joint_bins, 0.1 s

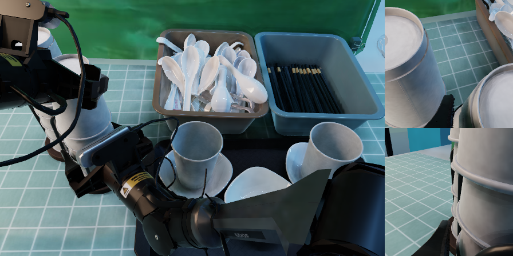R joints 60 137 -83 23 -48 -15, 368 205 92, 73 68 -9, 68 -73 -1, 89. L joints -13 73 -52 -4 18 4, 377 206 231, 79 -19 -59, -24 -97 0, 82. Camera 13 39 526, 67 -1 -74, 0 -100 2

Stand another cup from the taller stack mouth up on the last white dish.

128 128 128 128 128 128 195 128 128 128 127 128 129 164
